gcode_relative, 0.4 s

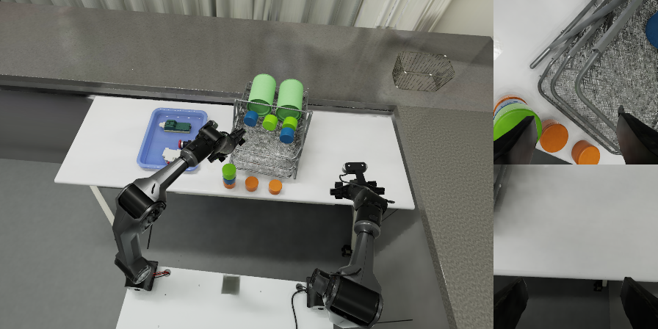R 302 -374 202, 63 -11 -77, 3 -99 17, 73. L 414 36 206, 48 -20 -86, 54 -70 47, 66. Camera -142 -44 1011, 52 3 -85, 9 -100 2

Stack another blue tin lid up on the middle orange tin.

T1 G91 G1 X0.0 Y0.0 Z0.0 A0.0 B0.0 C0.0 S73.5
T2 G91 G1 X57.3 Y-32.6 Z14.1 A31.4 B-10.4 C-29.2 S66.0
